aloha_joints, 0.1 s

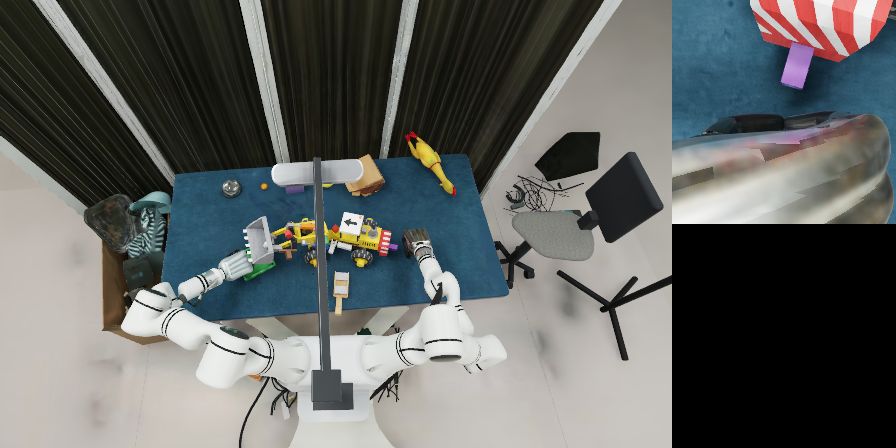R joints -4 -115 71 -100 3 30 212, 395 -276 31, -3 33 -94, 100 -1 -4, 0, tips -3 96 109, -19 100 141, -18 82 83, -33 77 73, -53 77 67. L joints -31 -80 2 -55 128 59 11, 372 322 16, 24 11 -96, 45 -89 1, 6, tips -6 99 128, 14 105 155, 19 77 104, 39 77 99, 54 76 80. Camera -154 7 1356, 45 -3 -89, -6 -100 0
[-0.538, -1.404, 0.040, -0.962, 2.239, 1.027, 0.193, 0.06, -0.006, 0.099, 0.128, 0.014, 0.105, 0.155, 0.019, 0.077, 0.104, 0.039, 0.077, 0.099, 0.054, 0.076, 0.080, -0.078, -2.004, 1.244, -1.741, 0.055, 0.526, 3.702, 0.00, -0.003, 0.096, 0.109, -0.019, 0.100, 0.141, -0.018, 0.082, 0.083, -0.033, 0.077, 0.073, -0.053, 0.077, 0.067]

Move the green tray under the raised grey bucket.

[-0.537, -1.416, 0.045, -0.945, 2.241, 1.026, 0.189, 0.00, -0.006, 0.099, 0.128, 0.014, 0.106, 0.155, 0.019, 0.077, 0.104, 0.039, 0.077, 0.099, 0.054, 0.076, 0.080, -0.078, -2.004, 1.244, -1.741, 0.055, 0.526, 3.702, 0.00, -0.003, 0.096, 0.109, -0.019, 0.100, 0.141, -0.018, 0.082, 0.083, -0.033, 0.077, 0.073, -0.053, 0.077, 0.067]
